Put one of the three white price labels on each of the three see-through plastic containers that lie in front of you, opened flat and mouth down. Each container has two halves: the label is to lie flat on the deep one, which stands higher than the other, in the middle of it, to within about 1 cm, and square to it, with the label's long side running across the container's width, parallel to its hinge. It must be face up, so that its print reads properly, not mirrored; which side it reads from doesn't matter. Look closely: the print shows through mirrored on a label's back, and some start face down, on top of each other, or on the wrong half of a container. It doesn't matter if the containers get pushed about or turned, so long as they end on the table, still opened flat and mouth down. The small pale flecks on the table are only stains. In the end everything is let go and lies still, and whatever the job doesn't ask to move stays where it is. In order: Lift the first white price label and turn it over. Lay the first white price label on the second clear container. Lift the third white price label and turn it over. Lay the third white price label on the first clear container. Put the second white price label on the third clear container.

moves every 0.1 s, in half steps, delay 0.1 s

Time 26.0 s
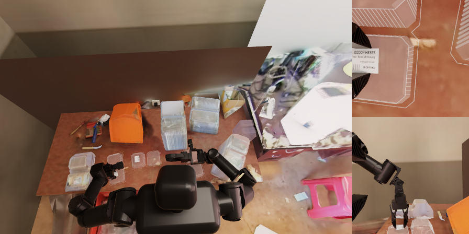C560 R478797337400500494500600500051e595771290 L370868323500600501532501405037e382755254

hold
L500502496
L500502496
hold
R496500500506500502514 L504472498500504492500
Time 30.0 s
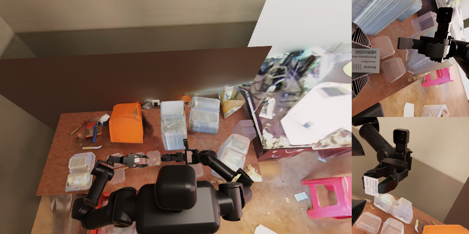C560 R469798337400501494498587549065e592773289 L450805334592540506494528404037e386759251

R490496496 L526484509512502480500
R488496498 L528478509515504476500
R490498498 L526486507512502480500
R490498498e488508494 L518488508510502482500
R490500500 L516486508512502482500
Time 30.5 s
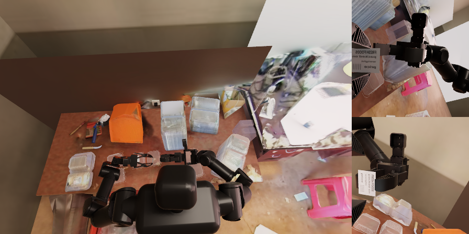C560 R467797336400500493496587550065e590774289 L457801335598521506498539408037e394768254

R490496502 L518488508512502482500
R492500500 L512490506508500486500
R492498500 L510492506506500488500
R492498500 L510492504508500488500
R492498500 L512492506510500488500
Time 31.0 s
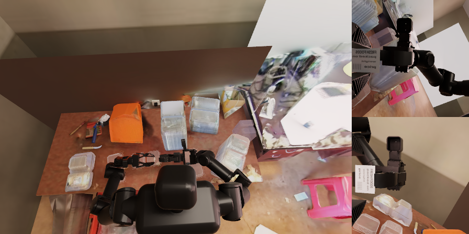C560 R465797336400500493496587550065e589775289 L461798336600506506503546411037e401773258

R492500500 L512492506508500488500
R494500500 L508494504506500492500
R496500498 L502498502
hold
hold
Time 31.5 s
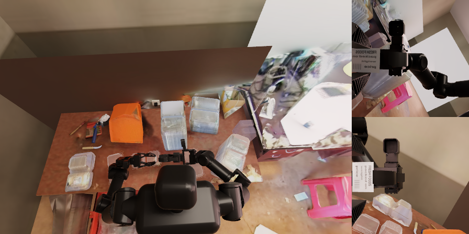C560 R465797336400500493496587550065e588775289 L463797336600499507506550413037e405776260

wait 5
R492500500
R486500498
R484500496
R490500498
R490500498
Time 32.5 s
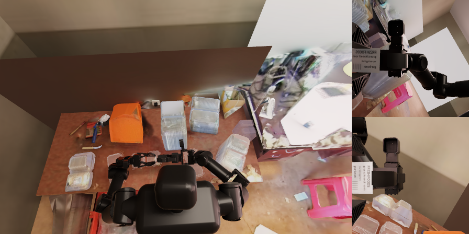C560 R462797336400500493496587550065e586776289 L463797337600499507506550414037e405776260

R488500500
R488500498
R494500500500500500477
R498502500500500500477
R500502502500500500481
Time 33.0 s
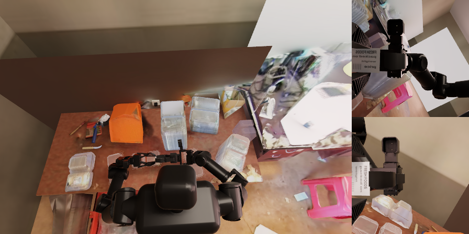C560 R460797335400500493497587550055e585776289 L463797337600499507506550414037e405776260

R500500500500500502492
R498498500500500502494
R498498498500500500494
R500498498500500500494
R500500500500500500504 L502500500498500500516
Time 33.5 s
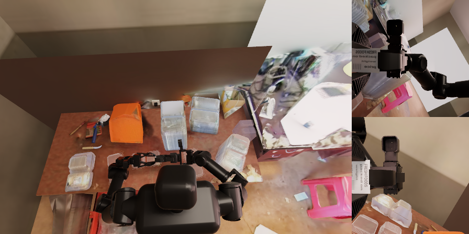C560 R460797336400500493497586550049e585776289 L463797337600499507506550414037e405776260

L502500500498500500516
L500500500500500500513
L500500500500500500506
hold
hold
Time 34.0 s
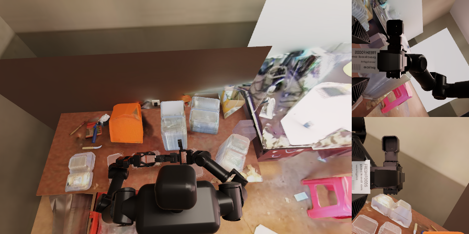C560 R459797336400500493497586550049e585776289 L463797337600499507506550413051e405776260

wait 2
R526512501498500490500 L480500498
R552524501496500480500 L460500497
R566536504497502474500 L458502499
R562540503497502474500 L466500501
R560542501497502474500 L470500501e478486511
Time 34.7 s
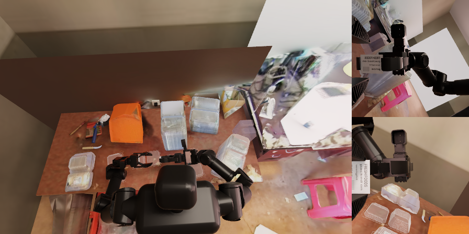C560 R469803336401513493508587548049e592773289 L457797336600499506506549413052e403775260

R560544501497502474500 L472500501e476484513
R560544501497502474500 L476502499
R560546501497502474500 L478500499
R560546501497502474500 L478500501
R560546501495502474500 L480500502
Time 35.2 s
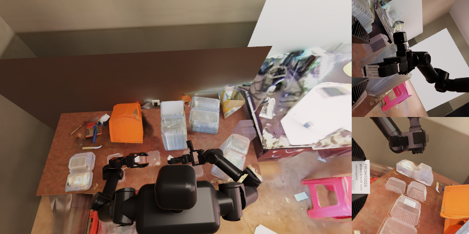C560 R485816335408538494531584545049e601767289 L450797335600499506506549413052e399772262

R560546501497502474500 L480498502e480484512
R560546505497504474500e514492494 L488498500e478482511
R560544503497504474500e512494492 L494502498
R560544501497504474500
R562546501497504474500
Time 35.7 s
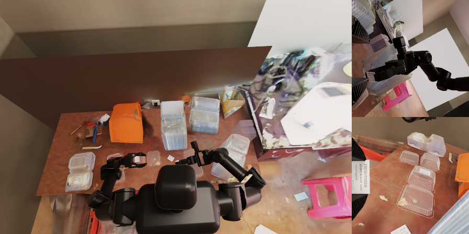C560 R499826335417556495549577542049e605765288 L448797335600499506506549413052e397770264

R560546501497504474500
R558544501497504474500
R558544501497504472500 Le488490508
R560546501497504468500 Le486488510
R544532503497504476500
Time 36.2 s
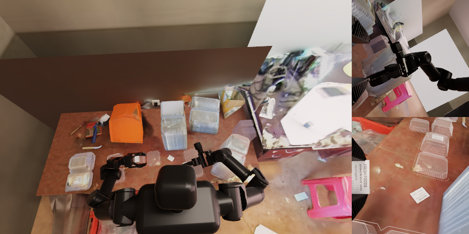C560 R513838335433574496567563538048e607763288 L448797336600499507506550413052e396770264

R542532501499506474500
R550540501499506466500
R548542497497506464500
R540538499497506464500
R520522500499504478500
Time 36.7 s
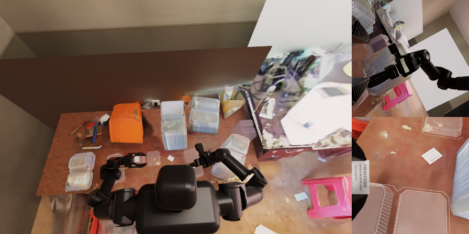C560 R526847335457590498585541533048e606763289 L448797335600499506506549413052e395769265

R516520500500504480500e480518498
R524524499499506472500 Le490490508
R514518498500506480500 Le490490508
R510516498500504480500
R512518500499504478500
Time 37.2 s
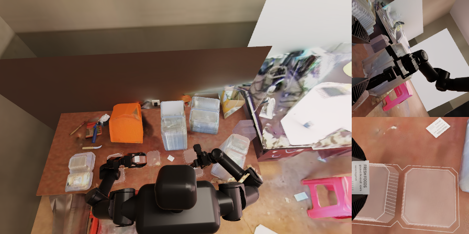C560 R532853335479598499594521529048e600767289 L448797336600499507506550413052e394768266

R504516498500504482500
R508512502502504486500
R504512500502504486500
R504514500502504484500
R500514498500504484500
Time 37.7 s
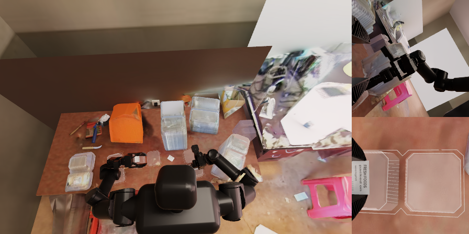C560 R533856335492600500596508526048e596770290 L448797335600499506506549413052e394768266

R502512500500504486500
R500508500500502492500
hold
hold
hold
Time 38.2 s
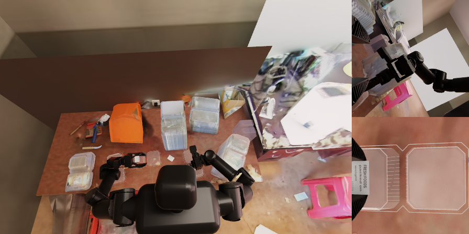C560 R534858335500600500597500524049e593772291 L448797335600499507506549413052e394768266

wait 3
R502502498
R504506494
R508508490
R508508486
R506510492
R502510496
R502510498
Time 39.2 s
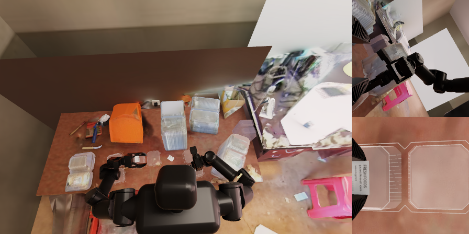C560 R535860334500600500597500524049e593772290 L448797335600499507506549413052e394768266

R502508498
R500506498500500500514
R500504498500500500505
R498500498500500502510
R500500498500500502506
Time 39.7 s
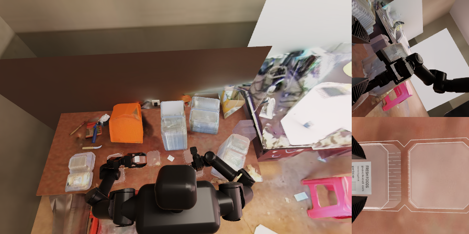C560 R535861334500600501597500524055e593772290 L448797335600499507506549413052e394768266

R500500498500500500505
hold
hold
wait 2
R500482500 L514520510500500518500
R500464500 L528542517501500534500
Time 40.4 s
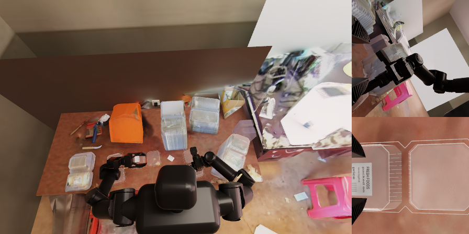C560 R535861333500600500597500524060e593772289 L449798336600501507505549413052e394767266

R502460502 L533548523501502536500
R502464502 L537550525501502530500
R502472502 L535542523501500524500
R500474502 L537544523501500524500
R500474502 L541550525501502526500
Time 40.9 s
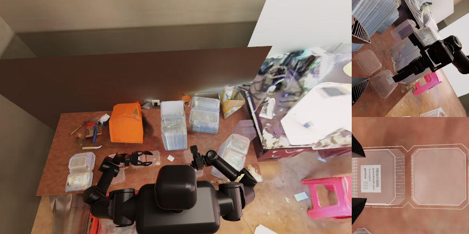C560 R535852333500600500597500524060e596770289 L456811341595530506491548413052e392765267

R500474502e518480516 L539544525501502524500
R502486502e518478520 L541544525501502524500
R502496502 L543550525501502526500
L543544523501502524500
L541544523501502524500
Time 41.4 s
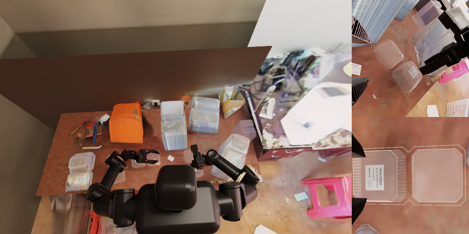C560 R535849333500600500597500524060e599768291 L465825347585552505478544413052e395767271

L543550525501502526500
Re510486516 L543546523501502524500
Re512484518 L543546523501502526500
R504498502 L541552523499502530500
L538538517499502522500
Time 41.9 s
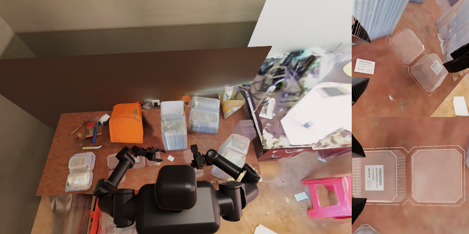C560 R535848333500600501597500524060e600766293 L474839353570571504467537413052e401770277

L534542517501502526500
L528556519501502536500
Re508486514 L536554515499504536500
Re508484516 L530550513499504536500
L518548512499502538500
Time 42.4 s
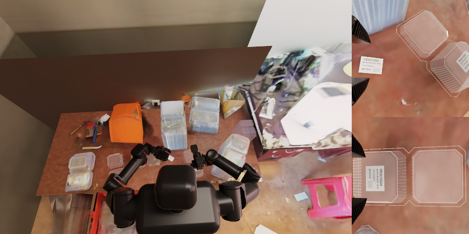C560 R535848333500600500597500524060e601765294 L481853358546589503457525414052e412774284

L516546508497502540500
L514542504497504540500
L512534502499504536500
L508520502499502522500
Re506488514 L504518502498502518500
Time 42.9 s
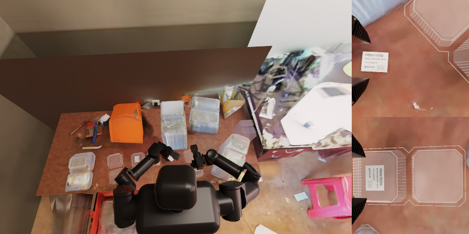C560 R535848333500600500597500524060e601764295 L483863359515599500449508414052e425776292

Re506486514 L498520502499502522500
L506518500498502520500
L506510500500500512500
L502510500
L502512500
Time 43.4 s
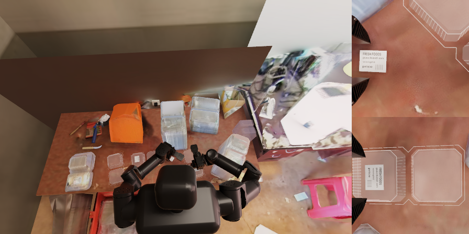C560 R535848333500600501597500524060e602762297 L483868359501600500448500415052e432776296

L504514500
L504514500
Re504488512 L504508500e500492512
Re504488512 L504502500e496492512
L498498504
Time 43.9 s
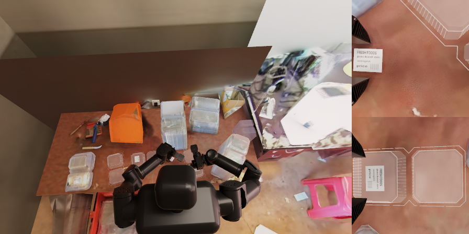C560 R535848333500600500597500524060e602762297 L483871359500600499448500415052e433775297

hold
hold
hold
L504504498500502500500
L506510496
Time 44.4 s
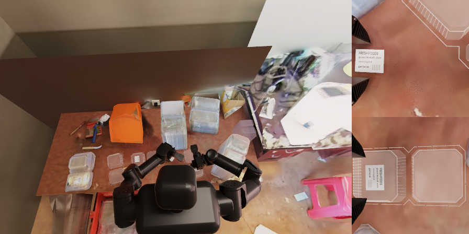C560 R535848333500600500597500524060e603761298 L483871359500600500448500415052e433775297

L506512496498504500500
L506512496
L504512500
L502512500
L504508498
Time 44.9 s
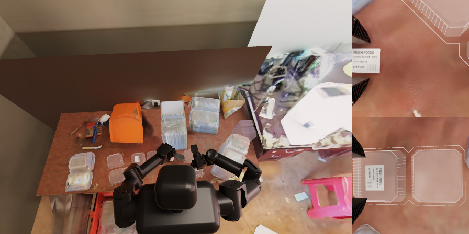C560 R535848333500600500597500524060e603761298 L484874359500600499446499416052e435774298

L502506498
L504506498e498494510
L504506498e498492510
L496506502
L494508502
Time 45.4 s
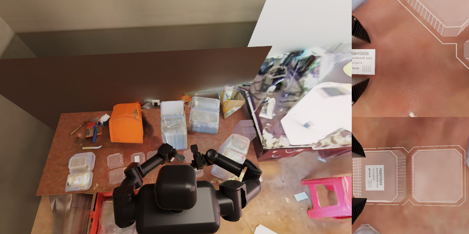C560 R535848333500600500597500524060e603761298 L485875359501600499446500416052e435774299

L500500500
L500500500
hold
hold
L500500498500500500478
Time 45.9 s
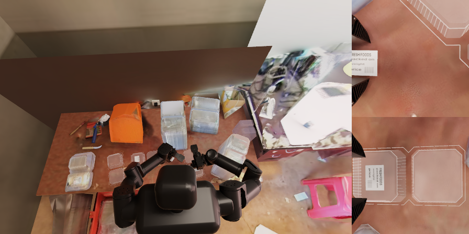C560 R535848333500600500597500524060e603761298 L484875360500600499446500416053e436773300

L500498498500500500478
L500498498500500500482
L498498496500500500492
L498498496500500500495
L498500498500500500495
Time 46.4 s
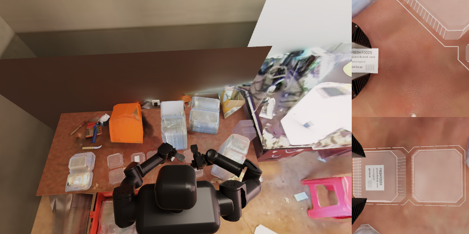C560 R535848333500600500597500524060e603761298 L485874360501600500446500416037e435773300

L498500500500500500495
L500500500500500500505
L498470500500496500500
L498440500500492500500
L480414502502488498500
L462404499502486498500
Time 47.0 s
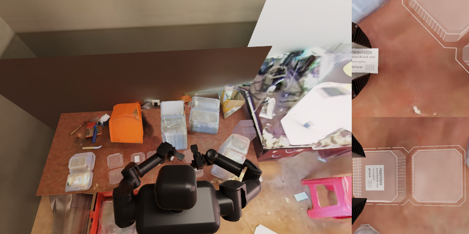C560 R535848333500600500597500524060e603761298 L483866359500600499449499414037e430773298

L442432499502486500500
L440460497502490498500
L432476494500490500500
L456484497500492500500
L458492497500492498500
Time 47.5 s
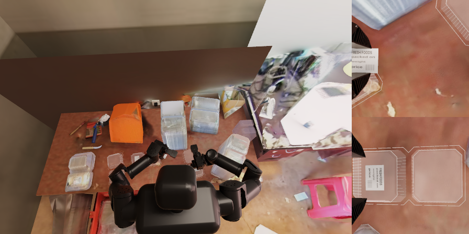C560 R535848333500600500597500524060e603761298 L468853359500600500459500409037e415771293

L444498493498492498500
L420500496500490500500
L452498497500494500500
L454500495500492500500
L444500495500490500500
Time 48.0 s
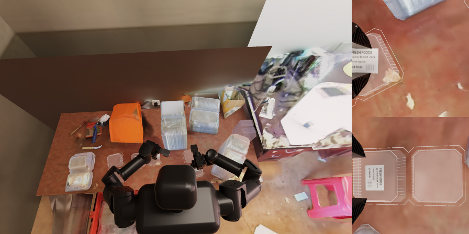C560 R535848333500600500597500524060e603761298 L455852358501600499465500406037e407769289

L422500496500488502500
L450498497500494500500
L452500497500494500500
L442500495500492498500
L424500494500488500500
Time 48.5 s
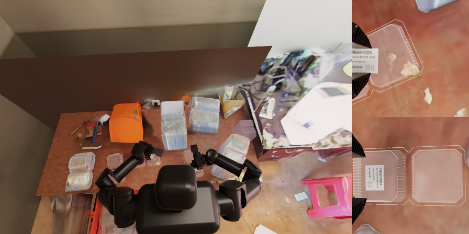C560 R535848333500600500597500524060e603761298 L441852357501600499472499404036e400766285

L450498497500492500500
L452500497500494500500
L440500495500492500500
L418500494500488502500
L450500497500492500500
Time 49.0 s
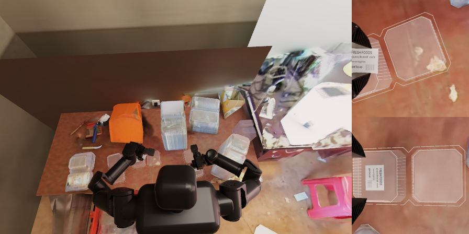C560 R535848333500600500597500524060e603761298 L426852356501600499480500402036e393762281

L450500497500492500500
L440500495500492500500
L420500494500488502500
L450500497500492500500
L450502495500494500500
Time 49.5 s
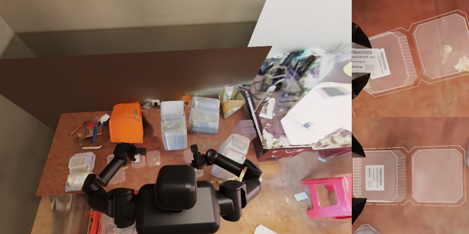C560 R535848333500600500597500524060e603761298 L411852355501600499487500401036e388758278

L438502495500492500500
L418500494500488502500
L450498497500492502500
L452500495500492500500
L442500495500490500500
